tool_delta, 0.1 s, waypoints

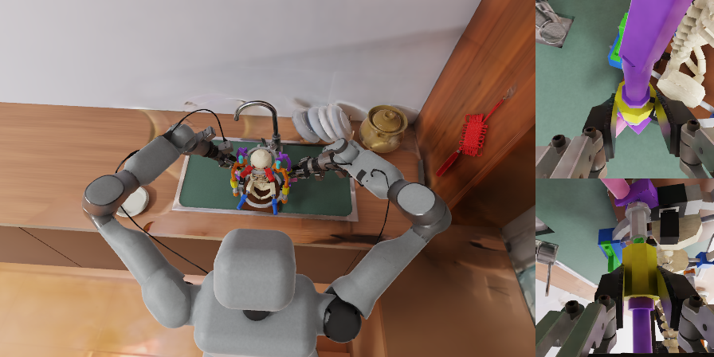R 91 1080 738, -67 71 23, -32 0 -95, 27. L -121 1080 776, 60 79 14, 25 -1 -97, 29. Camera 1227, 0 84 55, 100 0 0

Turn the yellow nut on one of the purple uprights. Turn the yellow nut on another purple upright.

R497497500475500476488 L500502500522500473486
